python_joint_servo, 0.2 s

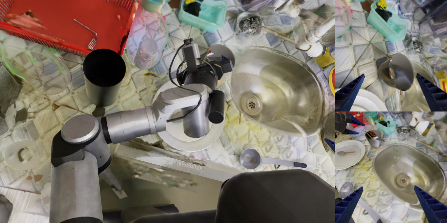R joints 83 -73 -66 -96 17 -61 3, 247 -513 212, 71 41 -57, 49 -87 -2, 103. L joints -67 16 -55 -93 12 66 -15, 506 -156 113, 75 -41 -52, 3 -76 65, 103. Camera 153 196 842, 24 -27 -93, -8 -96 26
right.servo_j([1.451, -1.281, -1.151, -1.668, 0.305, -1.058, 0.051])
right.gripper.move(0.103)
left.servo_j([-1.161, 0.284, -0.968, -1.619, 0.205, 1.159, -0.260])
left.gripper.move(0.103)

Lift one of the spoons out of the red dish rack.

left.servo_j([-1.161, 0.278, -0.974, -1.611, 0.197, 1.158, -0.266])
